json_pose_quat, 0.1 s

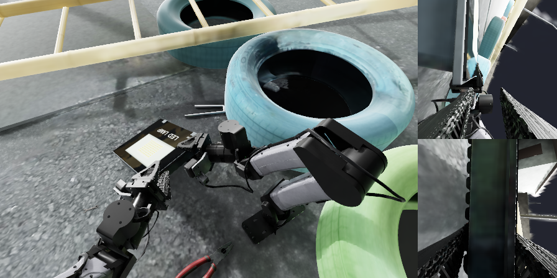R 292 -118 98, 69 64 -34, 36 11 93, 59. L 230 -22 168, 69 -71 -10, 35 20 91, 47. Camera -91 25 709, 51 -31 -80, -52 -85 0
{"right": {"position": [0.292, -0.118, 0.098], "rotation": [0.184, 0.389, 0.721, 0.542], "gripper": 0.059}, "left": {"position": [0.230, -0.022, 0.168], "rotation": [0.658, 0.619, 0.411, 0.122], "gripper": 0.047}}

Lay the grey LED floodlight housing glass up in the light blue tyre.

{"right": {"position": [0.294, -0.119, 0.097], "rotation": [0.181, 0.399, 0.719, 0.540], "gripper": 0.019}, "left": {"position": [0.203, 0.012, 0.134], "rotation": [0.624, 0.651, 0.411, 0.136], "gripper": 0.087}}
